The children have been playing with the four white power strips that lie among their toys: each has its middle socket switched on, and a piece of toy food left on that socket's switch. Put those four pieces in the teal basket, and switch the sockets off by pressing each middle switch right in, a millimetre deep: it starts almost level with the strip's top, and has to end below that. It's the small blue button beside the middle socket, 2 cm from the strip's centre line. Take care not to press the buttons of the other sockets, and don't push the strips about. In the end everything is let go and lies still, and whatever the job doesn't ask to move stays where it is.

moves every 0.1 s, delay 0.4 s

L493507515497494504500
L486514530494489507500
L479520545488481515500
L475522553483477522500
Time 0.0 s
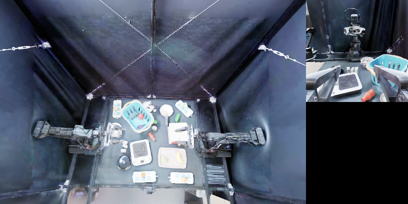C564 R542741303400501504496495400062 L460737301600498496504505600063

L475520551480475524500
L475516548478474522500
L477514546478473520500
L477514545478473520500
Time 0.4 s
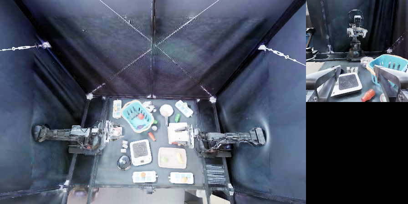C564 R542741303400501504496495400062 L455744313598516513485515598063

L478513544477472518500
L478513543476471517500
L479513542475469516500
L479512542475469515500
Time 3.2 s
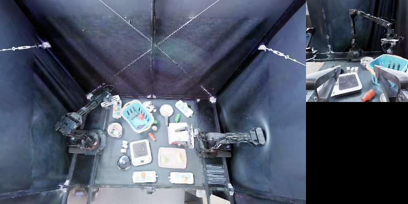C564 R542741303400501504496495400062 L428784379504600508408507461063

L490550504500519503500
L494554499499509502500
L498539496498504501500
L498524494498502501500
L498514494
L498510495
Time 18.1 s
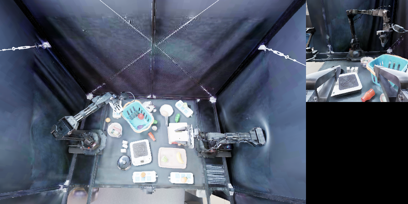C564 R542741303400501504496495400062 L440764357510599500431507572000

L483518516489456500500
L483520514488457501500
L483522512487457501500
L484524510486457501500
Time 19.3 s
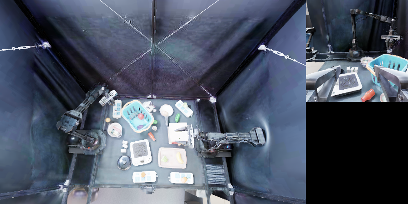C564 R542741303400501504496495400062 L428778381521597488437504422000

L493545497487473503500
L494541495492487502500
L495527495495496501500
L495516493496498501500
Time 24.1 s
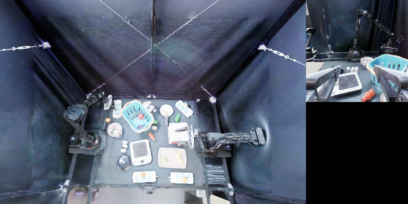C564 R542741303400501504496495400062 L421803384526595480499480402000

L472493454518520519532
L477504462513515514519
L484511472507509508508
L491510486503504503500
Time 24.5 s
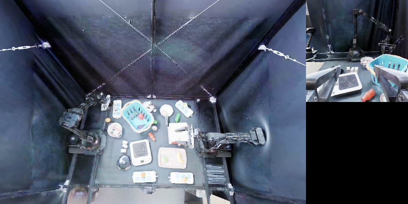C564 R542741303400501504496495400062 L414795374510599491487492401048

L497504495502502501500
hold
hold
L502500501
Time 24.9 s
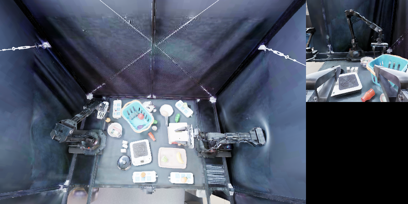C564 R542741303400501504496495400062 L409797365500600498479499402061

L502500501
hold
hold
hold
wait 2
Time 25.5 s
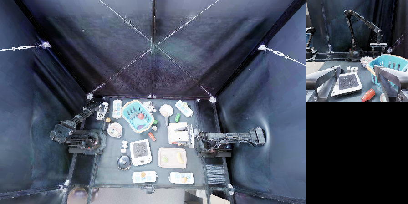C564 R542741303400501504496495400062 L409797365500600499478499403061

L498515494
L495530488
L496536490
L498535494
L499524497
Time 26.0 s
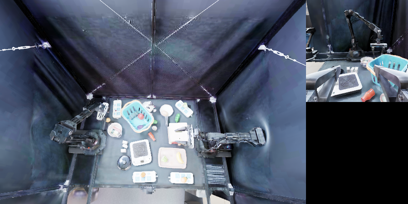C564 R542741303400501504496495400062 L409798364500600500477500403061

L499514498
L499507498
L499505498
L499504497
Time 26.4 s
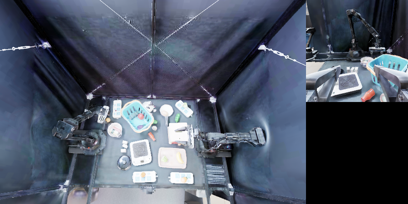C564 R542741303400501504496495400062 L408809362501600501477501403061

L499503498
L499503498499500501495
L499502498499500501495
L499502498499500501492
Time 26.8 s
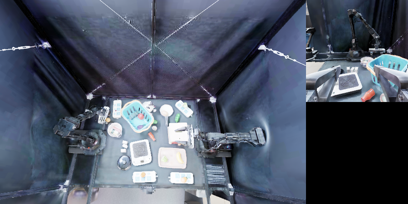C564 R542741303400501504496495400062 L408811362501600501477501403061

L499501499499500501492
L499501499499500500492
L500500500500500500492
L500501500500500500492
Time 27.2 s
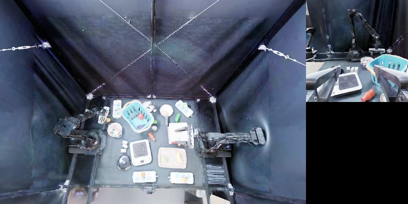C564 R542741303400501504496495400062 L408811362500600500477500403053

L500500500500500500492
L500500501500500500492
L500500500500500500492
L500500500500500500492
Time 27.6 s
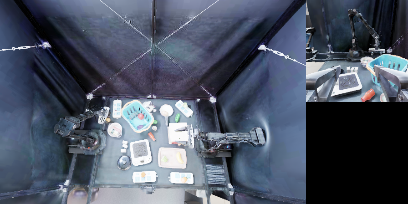C564 R542741303400501504496495400062 L408811362500600499477499403043

L500500500500500500492
L500500500500500500495
L500500500500500500495
L500500500500500500506
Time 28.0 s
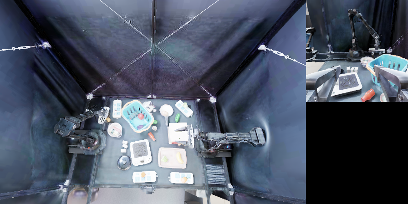C564 R542741303400501504496495400062 L408811362500600499477499403036

hold
hold
hold
L500488500
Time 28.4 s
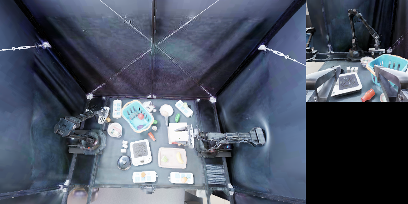C564 R542741303400501504496495400062 L408811362500600499477499403036

L500474500
L502455502501502500500
L505441505502504499500
L511435504503514499500
L515435502503523499500
L525439501504533498500
L532442501504539498500
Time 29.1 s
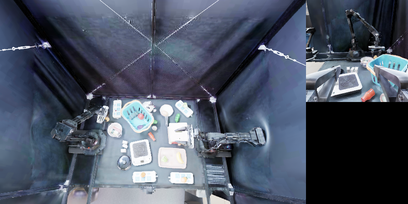C564 R542741303400501504496495400062 L408800361499600498476498403036

L541451501504543498500
L545459500505544498500
L550470499505545498500
L553478499505545498500
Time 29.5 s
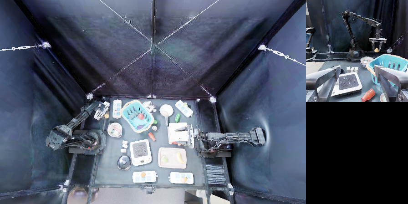C564 R542741303400501504496495400062 L416780359499600500443500418036

L556485499505545498500
L558490499505546498500
L562493499505544498500
L564493499505543497500
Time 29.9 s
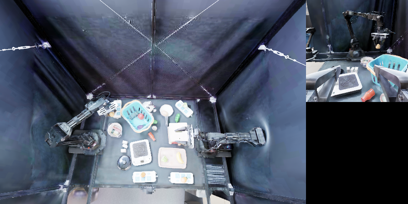C564 R542741303400501504496495400062 L434770355502600503408503461036

L565498499505539497500
L565501498505535497500
L556509498504526497500
L547514499503518496500
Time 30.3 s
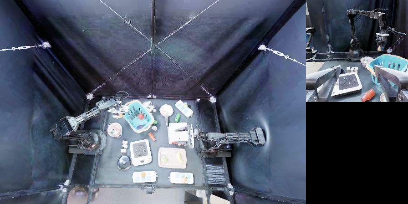C564 R542741303400501504496495400062 L456770350505600505403504522036

L529507502503510496500
L516498503502504497500
L509492503502501497500
L506491503502501497500
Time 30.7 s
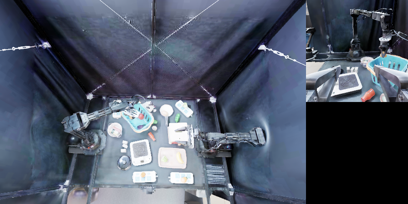C564 R542741303400501504496495400062 L471776347507600505414503550036

L505491502502501497500
L505491502502501497500
L504492502501501497500
L503493502
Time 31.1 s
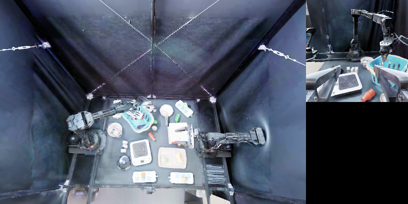C564 R542741303400501504496495400062 L473777348507600505414503552036

L501494501
L500495500
L500496501
hold
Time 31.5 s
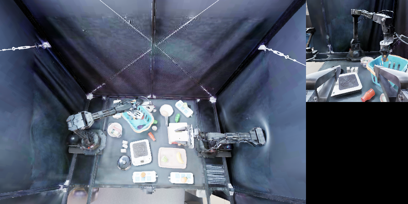C564 R542741303400501504496495400062 L474776348509599506415504553036

hold
hold
hold
hold
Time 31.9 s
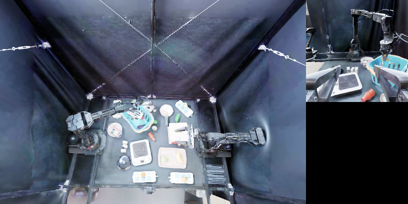C564 R542741303400501504496495400062 L474775348510599506415505553036

L506519500500501500500
L513539500500502500500
L510566499
L504583497499502503500
L499574495499502503500
L496560495499501503500
L496539495499501503500
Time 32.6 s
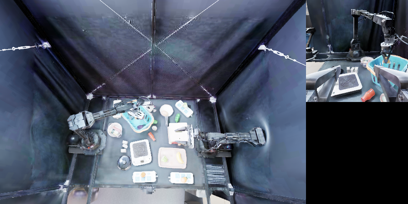C564 R542741303400501504496495400062 L478783349513599507416507553036

L495525495499501503500
L495515496
L495513495
L494512495499500503500
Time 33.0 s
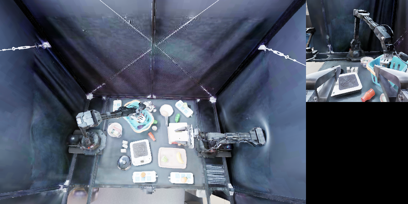C564 R542741303400501504496495400062 L479802349512599507416506554036

L494511494499500503500
L494511494499501503514
L495510494498501503514
L496508496499500502509
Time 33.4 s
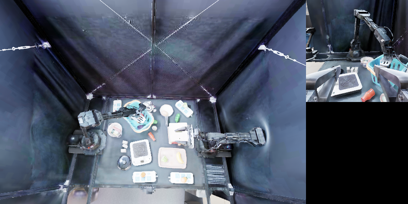C564 R542741303400501504496495400062 L479804349512599508416506554036

L497505498
L498503499
hold
hold
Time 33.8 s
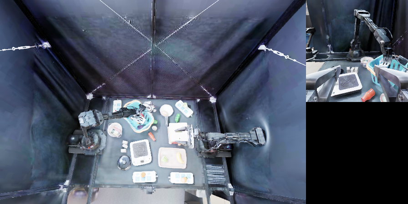C564 R542741303400501504496495400062 L478806348510599507417505555049

hold
hold
hold
hold
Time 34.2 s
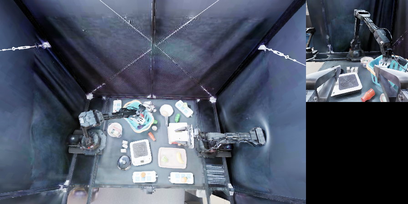C564 R542741303400501504496495400062 L477806348510599507417505555049

L500483500
L501464500
L503439500500498499500
L506421501500495497500
L508422482500495497500
L509428466499496497500
L512445444499499497506
L513459432498500497506
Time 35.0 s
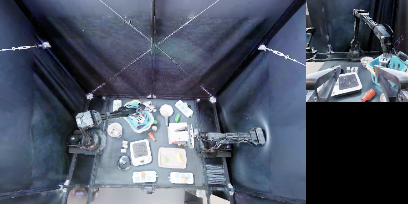C564 R542741303400501504496495400062 L476792347507600505415503552049

L514473426498500497505
L513481424498501497500
L513486424498501498500
L513489424497501498500
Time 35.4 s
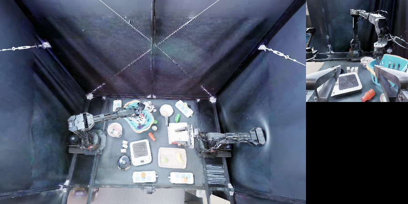C564 R542741303400501504496495400062 L479775331507600504412505548054

L513491424497501498505
L514494424497502499505
L513497424498503500500
L513499424498505500500
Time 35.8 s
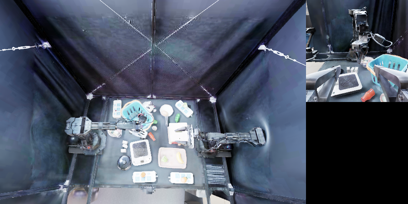C564 R542741303400501504496495400062 L483771304509600501412507547056

L512502433499507500500
L510504444499508500500
L508502469500505499500
L505498487
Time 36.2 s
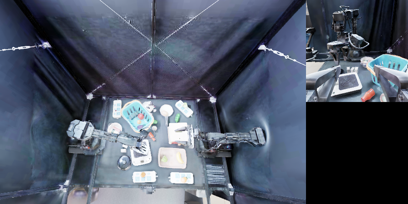C564 R542741303400501504496495400062 L486771277509600498413508549060

L504496498
L504496502
L504496502
L504496502
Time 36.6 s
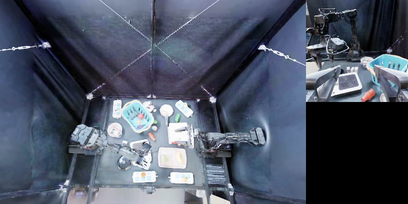C564 R542741303400501504496495400062 L487773262508600497417508556060

L503496501
L502497501
hold
hold
hold
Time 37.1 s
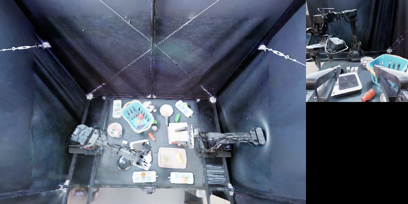C564 R542741303400501504496495400062 L488772262509600497417509556060

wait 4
L502508487500503500500
L504516473500506500500
L505530459500509500500
L504541447500512500500
L503551456499510500500
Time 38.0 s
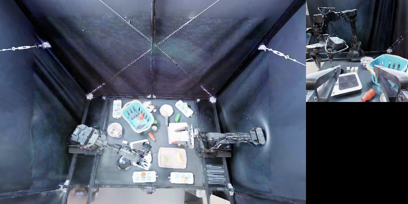C564 R542741303400501504496495400062 L488772262509600497417509555060

L502557469499507500500
L500550484500504500500
L496543494
L495527497
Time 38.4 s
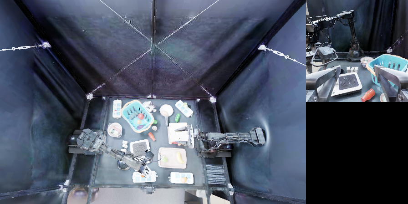C564 R542741303400501504496495400062 L490788246508600496424509564060

L494515497
L494508497
L494506497
L493505498
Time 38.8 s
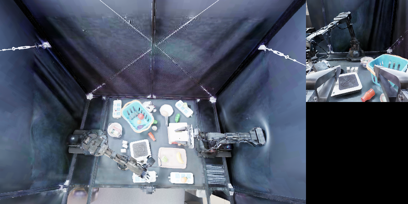C564 R542741303400501504496495400062 L491800244509600496424509565060

L494504497
L494503497500502501495
L494503497500502501495
L495502498500501500490
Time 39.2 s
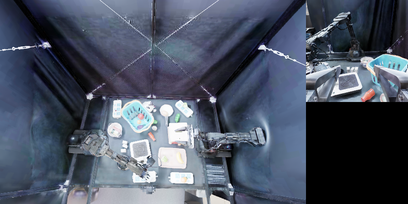C564 R542741303400501504496495400062 L491801244509600496424509565060

L497501498500501500490
L498499498500501500490
L499499500500500500490
L500499500500500500490
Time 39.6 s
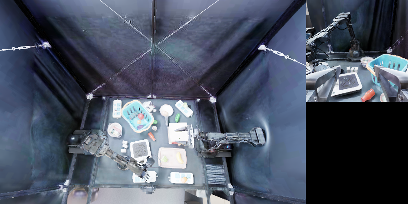C564 R542741303400501504496495400062 L490802244508600496425509565053

L501498500500500500490
L500499500500500500490
L500499500500500500490
L501498499499500499490
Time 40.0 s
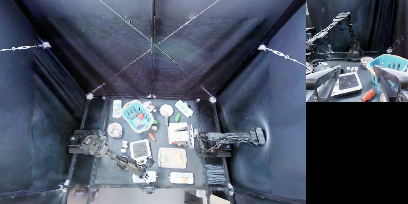C564 R542741303400501504496495400062 L490802244508600496425509566038

L501499500500500500490
L501498500500500500490
L501499500500500500495
L501499500500500499495
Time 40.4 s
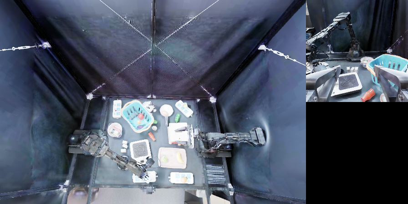C564 R542741303400501504496495400062 L489802244508600496425508566031

L501499500500500499495
L501499501500500500505
hold
hold
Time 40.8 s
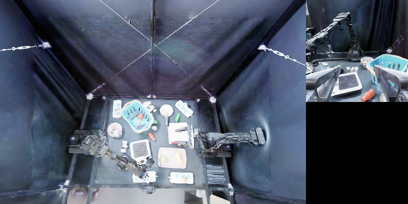C564 R542741303400501504496495400062 L489802244508600496425508566031

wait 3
L501480500
L501460502
L501438513499497499500
L501426522499494498500
L501432545499489497500
L501443562499485496500
L501462577499481496500
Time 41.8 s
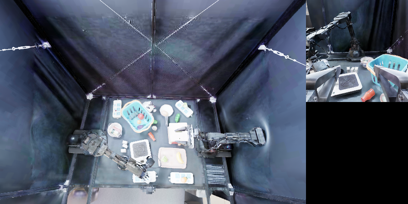C564 R542741303400501504496495400062 L489788245508600496425508566031

L498478584500479497500
L497493587500477497500
L497500587500476497500
L497504587500475497500
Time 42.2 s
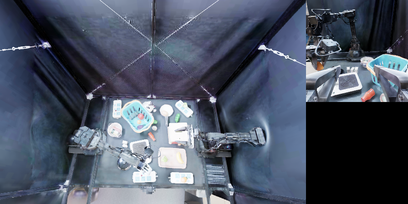C564 R542741303400501504496495400062 L491769262513599495417513555031

L496505587500475497500
L495506587501475497500
L495506587501475497500
L496510586501475498500
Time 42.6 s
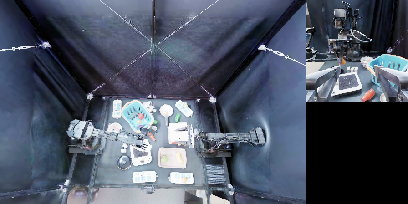C564 R542741303400501504496495400062 L492766293519598499407518531031

L495513585501476499500
L496525571501480500500
L498535556500485501500
L500528531499491501500
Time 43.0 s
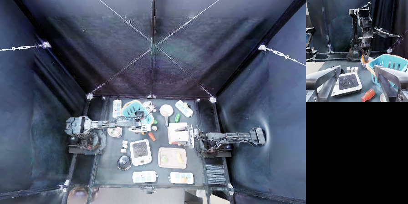C564 R542741303400501504496495400062 L492765324524597506403524503031

L498521513499496502500
L498514502499498502500
L498513500499499503500
L498512500499499503500
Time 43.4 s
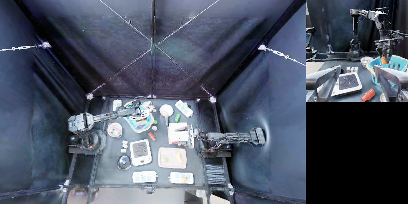C564 R542741303400501504496495400062 L492771346525596512405527485031

L498512501499499503500
L498509500
L499506499
L500503500
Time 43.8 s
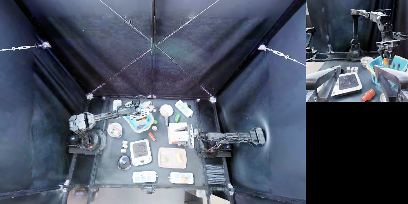C564 R542741303400501504496495400062 L492772347524596513405526484031

hold
hold
hold
hold
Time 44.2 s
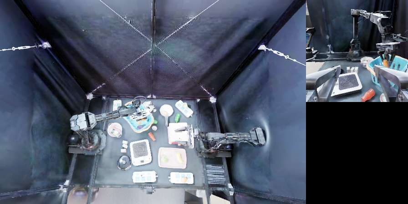C564 R542741303400501504496495400062 L492774347523597512404524483031

L500517506500498500500
L499534512499497500500
L499553512
L498564509
L499556504
L499544501
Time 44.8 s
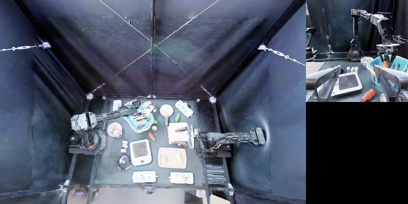C564 R542741303400501504496495400062 L492782348522597512405524482031

L499525501
L499513502
L499505502
L499502502
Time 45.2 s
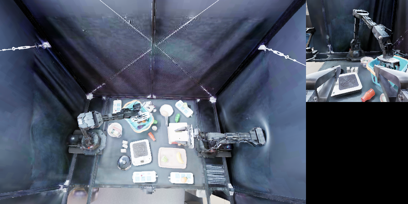C564 R542741303400501504496495400062 L492800350522597512405524481031

L499501502
L499501502
L498500502500499500514
L499500501500500500514
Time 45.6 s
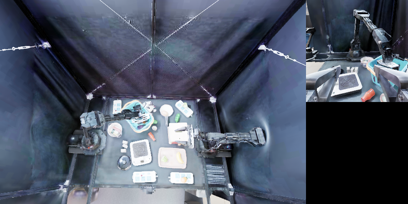C564 R542741303400501504496495400062 L492802350522597512405524481031

L499500501500500500509
hold
hold
hold
